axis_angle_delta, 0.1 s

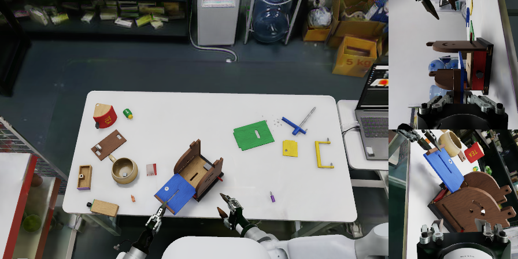R 375 -77 126, 70 51 -50, 63 -13 76, 62. L 369 131 93, 90 -43 0, 0 0 -100, 18. Camera 48 -13 1338, 46 3 -89, 3 -100 -2

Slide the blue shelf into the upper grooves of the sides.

right position: 0.0 0.0 0.0; gripper: 6.3
left position: 0.7 -0.6 0.1; rotation: -0.53 -0.74 0.41 0.2; gripper: 0.0
